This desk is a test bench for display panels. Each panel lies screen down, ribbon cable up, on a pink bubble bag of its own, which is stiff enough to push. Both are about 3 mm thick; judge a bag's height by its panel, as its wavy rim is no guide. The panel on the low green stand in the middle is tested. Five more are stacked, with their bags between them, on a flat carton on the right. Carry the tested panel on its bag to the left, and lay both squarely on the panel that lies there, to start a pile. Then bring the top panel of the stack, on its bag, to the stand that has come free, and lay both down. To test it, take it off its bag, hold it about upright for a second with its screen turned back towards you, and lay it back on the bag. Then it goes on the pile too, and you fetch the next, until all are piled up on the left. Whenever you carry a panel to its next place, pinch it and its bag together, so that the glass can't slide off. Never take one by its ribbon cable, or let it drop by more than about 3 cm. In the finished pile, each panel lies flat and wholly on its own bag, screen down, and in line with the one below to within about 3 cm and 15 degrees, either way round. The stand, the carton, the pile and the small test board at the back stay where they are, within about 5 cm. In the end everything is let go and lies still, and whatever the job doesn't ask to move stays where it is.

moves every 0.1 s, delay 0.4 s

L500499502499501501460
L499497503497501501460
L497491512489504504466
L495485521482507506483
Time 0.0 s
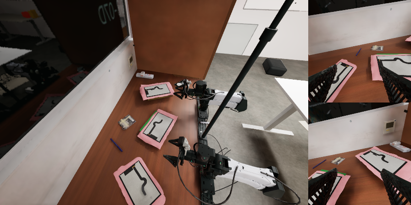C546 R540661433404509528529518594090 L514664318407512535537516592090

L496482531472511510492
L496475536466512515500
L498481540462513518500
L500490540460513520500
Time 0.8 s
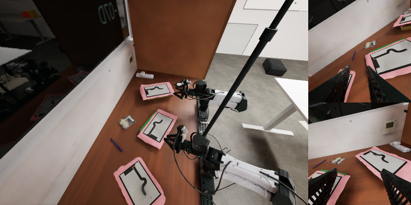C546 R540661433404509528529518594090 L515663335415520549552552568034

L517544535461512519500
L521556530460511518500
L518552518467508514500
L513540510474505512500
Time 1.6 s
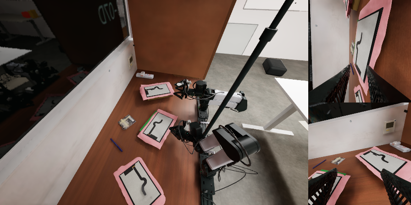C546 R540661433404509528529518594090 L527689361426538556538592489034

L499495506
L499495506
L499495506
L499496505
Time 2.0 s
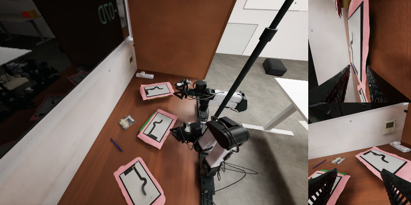C546 R540661433404509528529518594090 L528694360425540553533592479034

L500498504
L500499502
hold
hold
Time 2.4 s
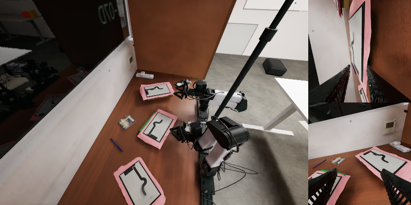C546 R540661433404509528529518594090 L528693361424539553532592479034

hold
L500504500
L500508501
L501516502501501500500
L503523503
L502524501
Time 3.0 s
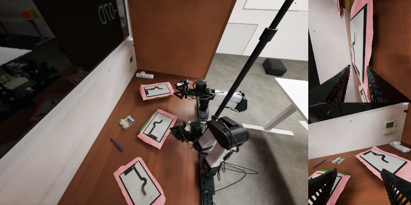C546 R540661433404509528529518594090 L528693362424538553532592479034

L500518501497501499500
L491505507
L485501511
L482500512
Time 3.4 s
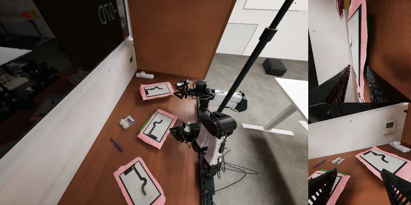C546 R540661433404509528529518594090 L528698363424537554531593481034

L482502511
L488503508500503499500
L494504505499503499500
L499504502499503499500
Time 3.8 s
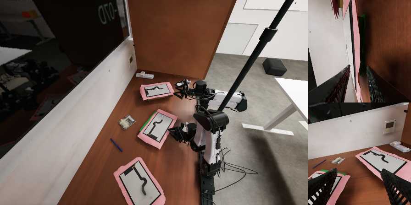C546 R540661433404509528529518594090 L525700365423537553531593480034

L500503501
L500503499
L499502499
L499501499500501499466
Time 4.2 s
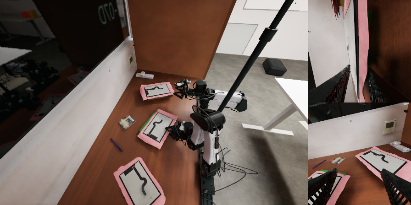C546 R540661433404509528529518594090 L521700368424537553531593480034

L500500499500501499466
L501500499499501499483
L502500498498502498485
L501488499499502498486
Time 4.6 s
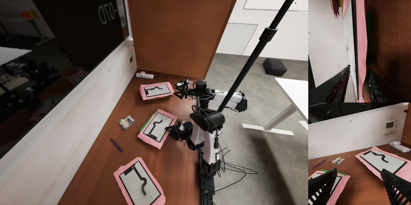C546 R540661433404509528529518594090 L520701368424537554531593480025

L501479499498502498486
L499469501
L498465502500501499489
L498467502500502499491
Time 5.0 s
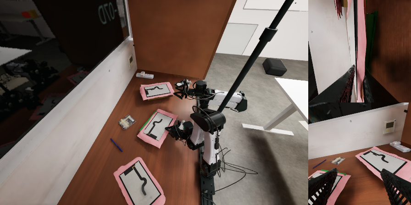C546 R540661433404509528529518594090 L520698369424535554530594482014

L497467502501501500492
L497466504502501501493
L497463505504501502494
L497467505505500503494
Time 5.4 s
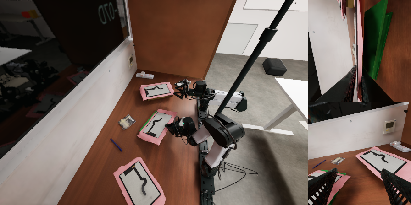C546 R540661433404509528529518594090 L518689369425538553532592479007

L496469506506500503494
L495472507507499504495
L495473507507499504495
L495475507507499504495
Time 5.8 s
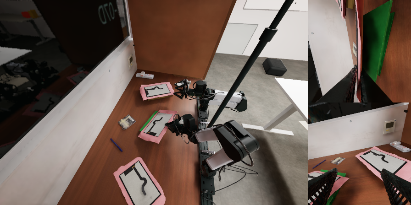C546 R540661433404509528529518594090 L519684368427543552535590474006

L495475507507499504495
L495475507507499504495
L495475507507499504495
L495478506506499504495
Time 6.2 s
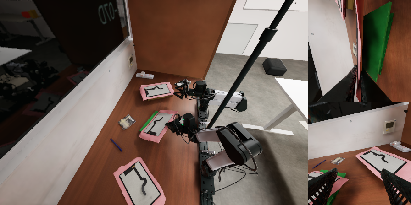C546 R540661433404509528529518594090 L519683368427544553535590473005

L497486503504499503495
L498494501502499502495
L498497500
L499498499
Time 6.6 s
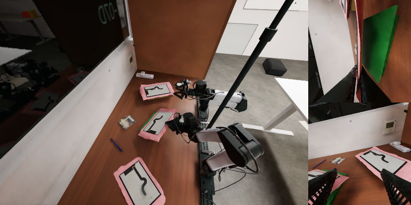C546 R540661433404509528529518594090 L518679369427541554533591476005

hold
hold
hold
hold
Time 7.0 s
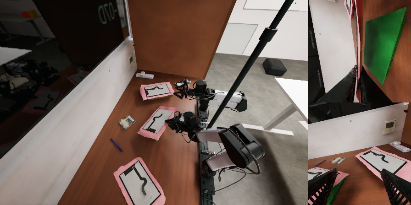C546 R540661433404509528529518594090 L518677370426539555532592478005

hold
hold
L497501497500498500495
L494500494500496500495
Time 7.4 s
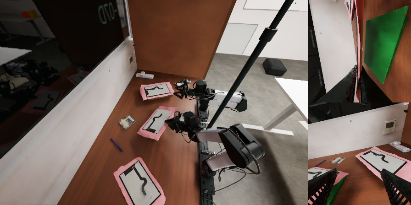C546 R540661433404509528529518594090 L518676370426538555532592479005

L479498479500489500495
L465496465500481500495
L451495444500471501495
L446494431500465501495
R499500501501500499460 L447494420501461502495
R498500501503500498460 L453494415501460503495
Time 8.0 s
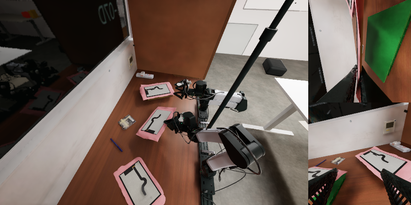C546 R540661433404509528529518594090 L514676367422537550532593481005

R492502504510501493472 L463495411501460503495
R487502507516502488489 L470497408501459503495
R481505510525504481495 L480501407501459503495
R479501514532505478500 L488505406501460502495
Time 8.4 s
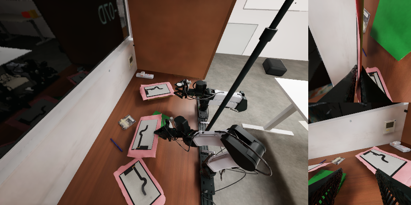C546 R540661433404510528529518594060 L496675344408536517535593492005

R479501518537506476500 L497515419501465501495
R480502520539507476500 L503525430501469501495
R481504520540507476500 L506538455500480499495
R482505520541508475500 L510550471499487496495
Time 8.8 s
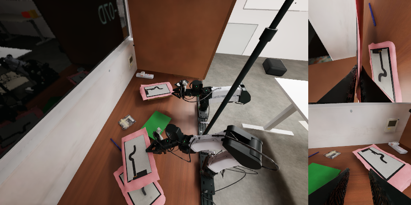C546 R535665434407521530530500595040 L486673313408532476531595508005

R484507519541508474500 L514553485498494492495
R485508517541508474500 L514548490498497492495
R486510515541508475500 L512533492498497494495
R486511514541508474500 L512525493498498493495
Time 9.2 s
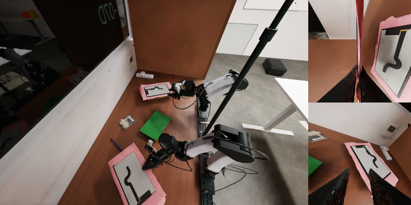C546 R527670438415532542527458587040 L483676294417526451519596519005

R490513511537508475500 L512519493498498494495
R492512509534508476500 L512516493499498495495
R495505506526507483500 L512516493499498494495
R498501505519505488500 L512517493499498494495
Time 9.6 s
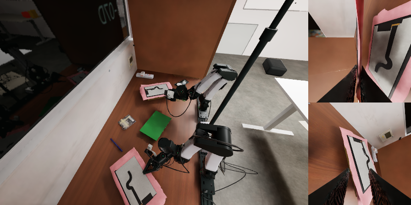C546 R521677441426534558512422561040 L483685292419528449521596519005

R500495504511504494500 L509514494499498495495
R500495503507503497500 L506510496499498497495
R498494502504502500500 L503505498
R498496501 L502502499
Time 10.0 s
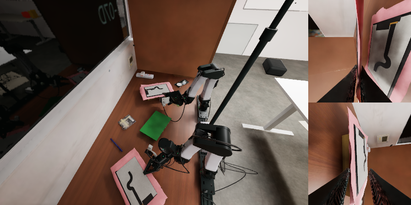C546 R517683442436530571494406534040 L485686292419529448522596519005

R498496500
R498497500
R498497500
R498498500
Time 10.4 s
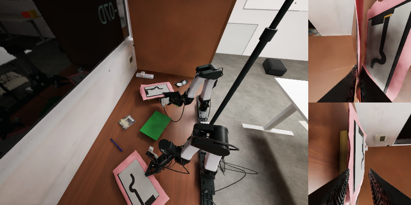C546 R518682443439528574491404528040 L486689290421531447525595518005

hold
hold
hold
hold
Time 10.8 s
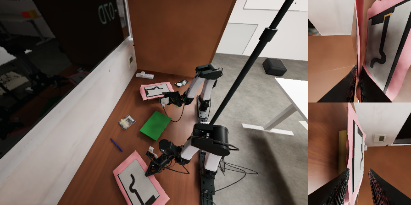C546 R518682443439527575491404527040 L487689290421531446525595518005

hold
R500503500 L500503501
R500507500 L500507501
R500518501 L500513503500501500518
R500528502 L500518504500501499518
R503529503500500496500 L502522505500501499512
R505524504500500495500 L504525507
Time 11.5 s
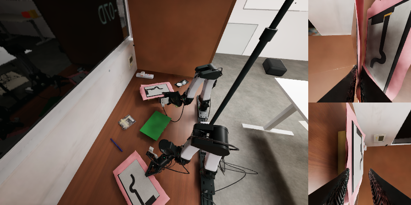C546 R517682443439526575493404527040 L487690290422531446525595518005

R504512506 L505526507
R503508509 L506527506
R502506513 L505521505
R501506515 L505514505
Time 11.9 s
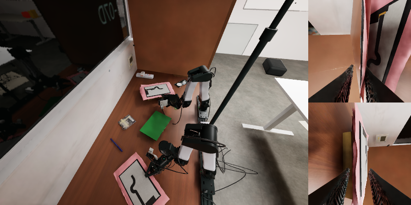C546 R516688443439525575494404527040 L487694291422530445524595518021

R500506511499498497500 L508506509
R500506507499498497500 L512504512
R500506503499497498500 L518503516
R500505502 L521501517
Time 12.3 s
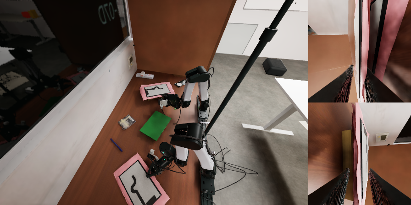C546 R516689446440524576495404527040 L488701291422530445524595518021

R501505501499498498500 L517494514
R502505501 L510487510503499504500
R502504502499499498460 L504482505503498504500
R502504501499499498460 L502479503503499503500
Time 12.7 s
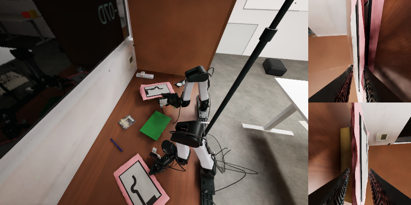C546 R515689448440524576494404526040 L493703295422532446528595516021

R503503501499499498486 L500481503503500503500
R503502501 L499485504503501503500
R503502501 L500495504
R503501501 L500499504
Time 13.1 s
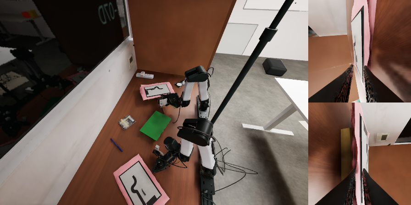C546 R515690448439525575494404527008 L496700297423531445527595515021

R503501499 L501500504
R504501498 L500500504
R505500491 L500500504
R507499485 L500500504
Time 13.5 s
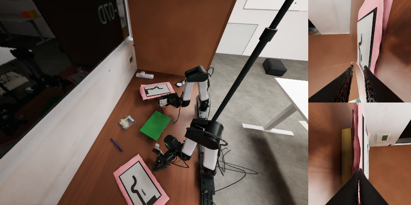C546 R515690448439526575493404527001 L496695297422530444524596517021

R508499481 L500500504
R508499477 L500501503
R506499482 L500502502
R504498486 L500502501
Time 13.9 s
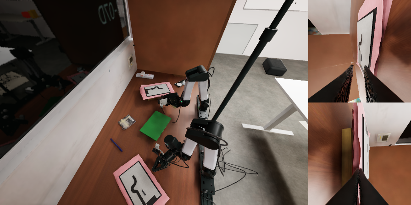C546 R515690447439526575493404528001 L496695298422530445524596517021

R503499491
R502499492
R501499493
R501499493
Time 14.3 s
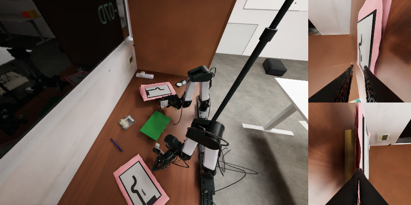C546 R517689443440527576492404528001 L496695298422530445524595517021

R501500493
R501500493
R500502495501499500532
R499504497501499500532
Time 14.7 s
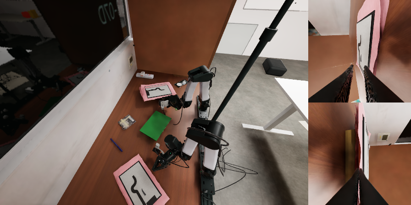C546 R517689442440527576492404528001 L496696298422531446525595518021

R498504499500500501519
R499504501
R499503501
R498502500
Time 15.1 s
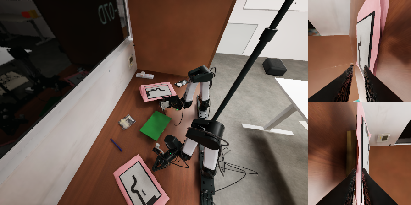C546 R518690441440527575492404528022 L496696298421531446525595518021

R498501500
R498501501
R498500501
R498500501
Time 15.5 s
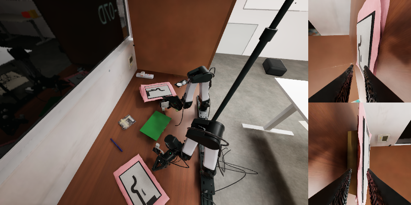C546 R518691441439527575491404527032 L496695298421530446525595518021

hold
R498499501
R498498501
R498498501
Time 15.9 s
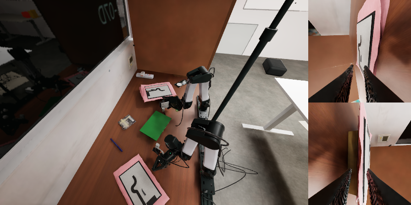C546 R518691440439527575491404527032 L496695298421530446525595518021

R498498501
R498498501
R498498501
hold
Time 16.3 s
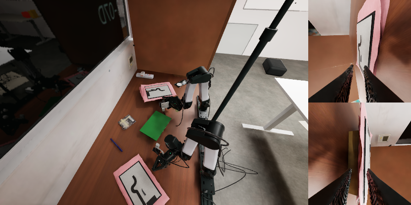C546 R518691440439527575491404527032 L496695298421530446525595518021

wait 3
R500500503
R500500506
R500501515501501499500
R500503522501501497500
R501504519501500495500
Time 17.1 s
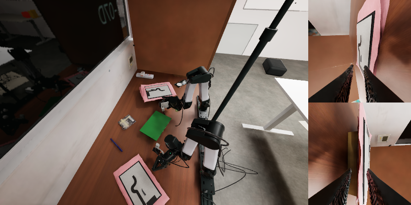C546 R517691440439526575492404528032 L496695298421530446525595518021

R499504512501498496500
R498503504501497497500
R499504501501497496500
R500503499500497496500
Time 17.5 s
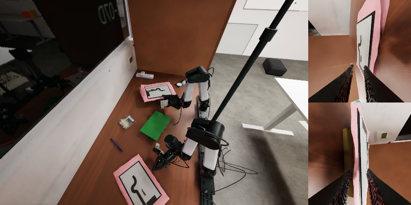C546 R518690446442525577496404528032 L496695298421530446525595518021

R500502500500498497500
R500502500500498497467
R500501500500498498467
R500498500500498499488
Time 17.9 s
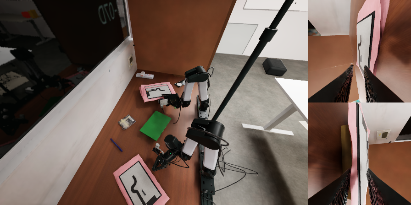C546 R517690448442525577495404527032 L496695298421530446525595518021

R501497500499499499489
R501487500499499499490
R501479501499499499490
R500471502
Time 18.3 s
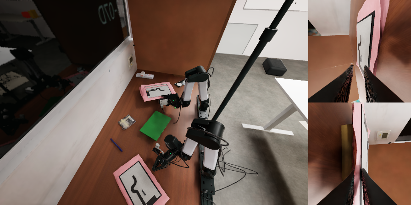C546 R517690448442525577493404526012 L496696298421530446525595518021

R499468503499498501492
R498466503499499502493
R496465502499499503494
R495469500500499503495
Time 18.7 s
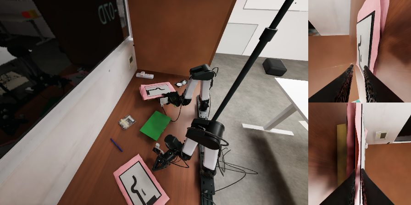C546 R517685449442526577492404526008 L496696298421530446525595518021

R494469500500500506495
R494474500501500506495
R494477501501501507496
R495480501501501506496
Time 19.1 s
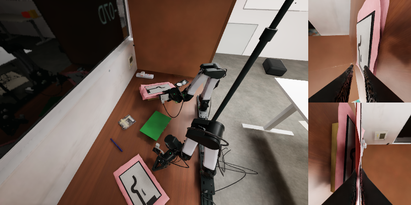C546 R518678450442530576487405528006 L496696298421530446525595518021

R495481501501501506496
R495481501501502506496
R495481502501502506496
R497484502501502505496
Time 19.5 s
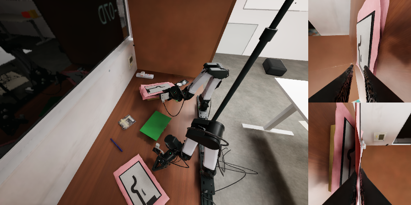C546 R518676449441530575487405528005 L496696298421530446525595518021

R500490502501502503496
R501496502
R501498501
hold
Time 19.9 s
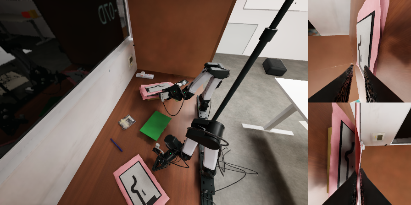C546 R517673449440528575490405528005 L496696298421530446525595518021

hold
hold
hold
hold
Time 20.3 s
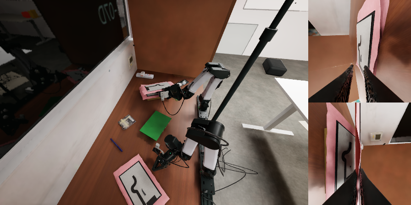C546 R517671450441527576492404528005 L496696298421530446525595518021

hold
R498500496500499500496
R497500493500497500496
R491498474499492499496
R486496455498486498496
R482493431497479500496
R483489418495476502496
R490492410494474501496
